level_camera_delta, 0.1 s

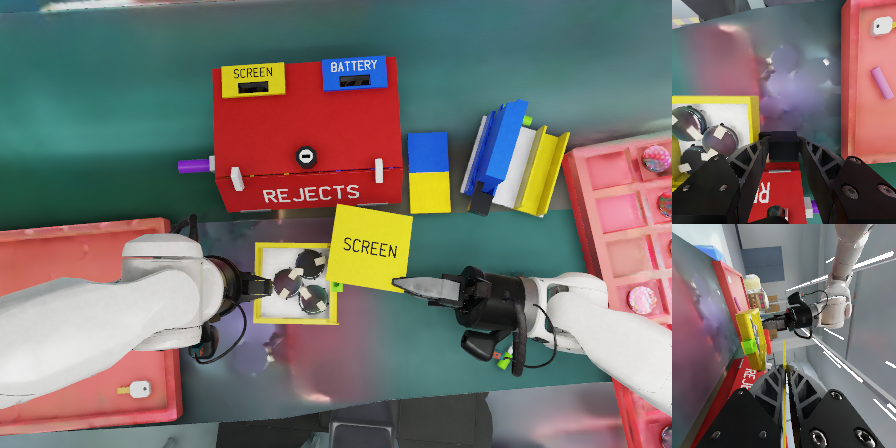R 51 702 -10, -98 -13 17, 15 -98 13, 3. L -186 737 -15, 0 100 0, -100 0 1, 32. Camera 868, -5 99 9, 100 5 0

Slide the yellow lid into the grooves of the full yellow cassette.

R512514481508492492497 L500500500500500500485
